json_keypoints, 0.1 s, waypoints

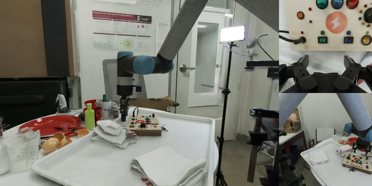R 638 -174 51, 3 1 -100, -38 93 0, 76. Camera 270 493 296, 39 -90 -17, -92 -40 0
{"arm": {"points": [635.2, -175.5, 170.7, 656.6, -218.4, 50.8, 620.2, -129.9, 50.7]}}

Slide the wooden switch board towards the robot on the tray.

{"arm": {"points": [638.6, -177.5, 161.6, 658.2, -221.9, 41.9, 621.7, -133.2, 41.4]}}
